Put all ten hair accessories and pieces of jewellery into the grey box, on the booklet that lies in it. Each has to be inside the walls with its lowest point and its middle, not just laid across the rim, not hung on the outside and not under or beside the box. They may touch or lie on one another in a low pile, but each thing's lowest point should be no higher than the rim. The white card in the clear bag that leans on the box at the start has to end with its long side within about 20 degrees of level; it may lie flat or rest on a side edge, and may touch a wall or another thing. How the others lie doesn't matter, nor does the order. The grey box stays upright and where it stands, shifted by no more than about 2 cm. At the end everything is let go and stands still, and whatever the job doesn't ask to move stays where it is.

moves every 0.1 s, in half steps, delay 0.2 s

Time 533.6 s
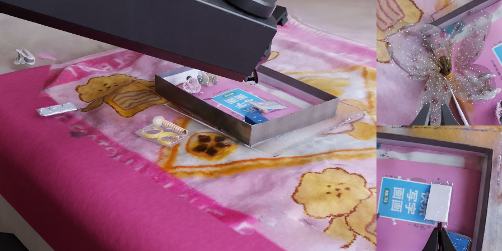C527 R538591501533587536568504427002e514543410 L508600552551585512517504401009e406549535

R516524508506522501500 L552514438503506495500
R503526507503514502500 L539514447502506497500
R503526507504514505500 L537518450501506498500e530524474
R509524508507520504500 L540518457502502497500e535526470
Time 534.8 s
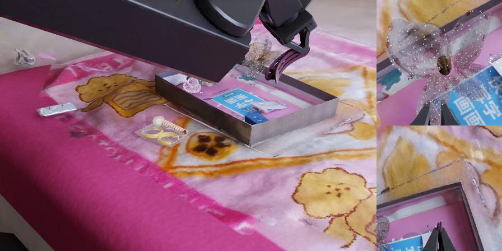C527 R557590503553576537530524408002e508549416 L529609531560579513512507401009e423556523

R496582500504514509500 L492538502
R484582500499506509500 L492536493
R481568500496502507500 L495530490501502503533
R477562503496500507500 L495524490501502503533
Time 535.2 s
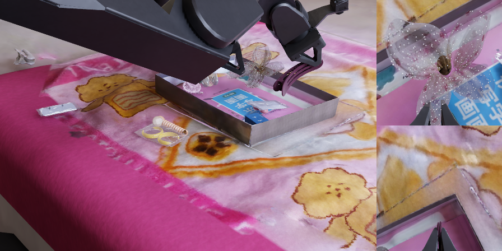C527 R563598503556574537520531407002e504552420 L529613533559579514513507401009e424557522

R474548508497498505500 L494520491500500504522
R474546505497498505500 L494520491500500504505
R474540505497498505518 L496500491
R474536505496500507518 L496482491
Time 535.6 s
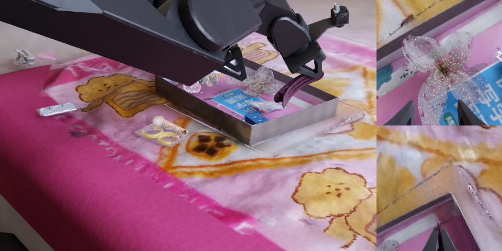C527 R563603503556574536519531407002e503553421 L529614532559579513512508401041e424557522

R473532507497498505512 L479460485499500502517
R474528508 L460446481496498502517
R477526507 L454448491496498500510
R500500500500500500500 L500500500500500500500
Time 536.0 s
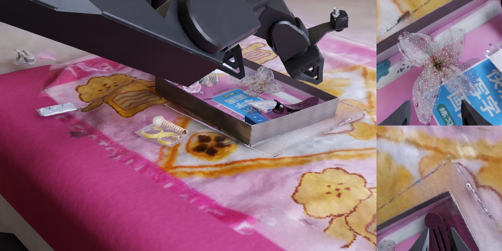C527 R563604502556575535518530406019e503554421 L525608530555582515513508401056e423557523

L500500500500500500500
R497504501 L493504500
R492508502 L494488499
R492508502 L494500506
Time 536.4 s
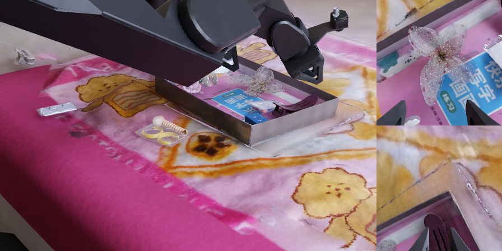C527 R563604502556575535518530407019e503554421 L523606529555582514514508401057e420557525

R493508503 L493504508
R493510503 L493502508
R493510500 L493502508
R492510502 L493502508
R492510502 L493502508
R492510502 L493502508
R492510502 L494502506
R492510502 L498502503
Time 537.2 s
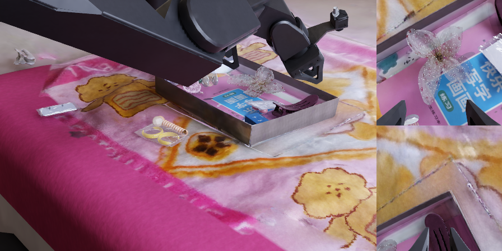C527 R563604503556575536519531407019e503554421 L523605530555582514514508401057e419557525

R492510502
R493510500
R495508501
R497504501
R497504501
R497506501
R496506500
R475506494493496503540 L486496496499498502500
R457504490488490504540 L471494490498498503500
